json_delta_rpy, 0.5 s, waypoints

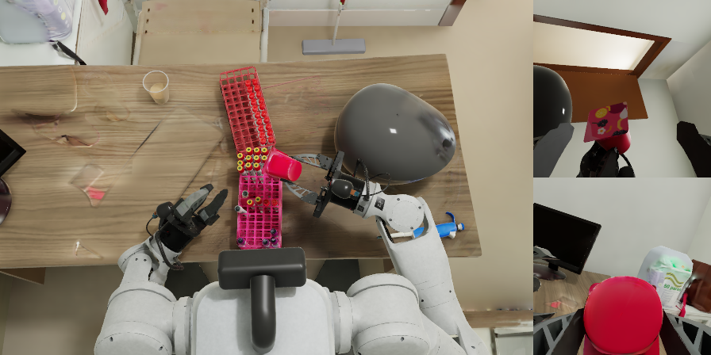R 331 -61 269, 40 91 3, 87 -39 31, 48. L 303 95 214, 60 -71 37, -14 37 92, 81. Camera -46 -6 1268, 34 -1 -94, -3 -100 0

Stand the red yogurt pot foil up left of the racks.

{"right": {"position": {"x": 35.9, "y": 74.2, "z": -11.8}, "rotation": {"roll": 16.0, "pitch": -9.3, "yaw": -2.2}, "grip": 0.52}, "left": {"position": {"x": -0.1, "y": 0.2, "z": 0.2}, "rotation": {"roll": 0.0, "pitch": 0.1, "yaw": -0.1}, "grip": 1.00}}
